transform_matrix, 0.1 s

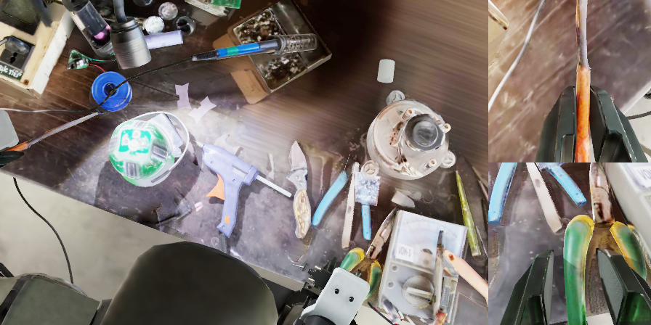R 166 -138 10, 79 -9 -60, -12 -99 -1, 31. L 142 361 14, 38 -36 -85, -69 -72 0, 9. Camera 111 -7 1017, 14 6 -99, 39 -92 0
right matrix: 0.600 -0.115 0.792 0.166 -0.077 -0.993 -0.087 -0.138 0.796 -0.009 -0.605 0.010; gripper: 0.031
left matrix: 0.616 -0.692 0.376 0.142 -0.590 -0.722 -0.360 0.361 0.521 0.000 -0.854 0.014; gripper: 0.009

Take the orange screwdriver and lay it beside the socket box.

right matrix: 0.601 -0.114 0.791 0.166 -0.075 -0.993 -0.085 -0.137 0.796 -0.008 -0.606 0.010; gripper: 0.032
left matrix: 0.616 -0.692 0.375 0.142 -0.591 -0.722 -0.361 0.361 0.521 0.001 -0.854 0.014; gripper: 0.000
